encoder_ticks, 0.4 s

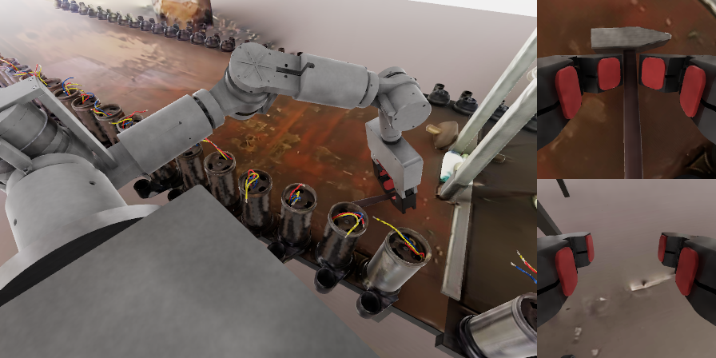R joints 70 -100 90 72 -62 -6 -128, 485 -426 -224, 75 -4 -66, -3 -100 2, 106. L joints -10 94 35 -41 -119 53 -11, 768 138 58, 35 -18 -92, -53 -85 -4, 2. Torso joints 576. Base. Head 46 48. Camera 120 44 712, 46 48 -74, 72 -69 0
2849,906,3074,2865,1341,1979,591,106,1933,3120,2446,1582,695,2650,1925,2,576,0,0,2048,2571,2593

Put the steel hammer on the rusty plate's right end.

2849,906,3074,2865,1341,1979,591,106,1942,3171,2435,1603,692,2657,1913,0,576,0,0,2048,2570,2593
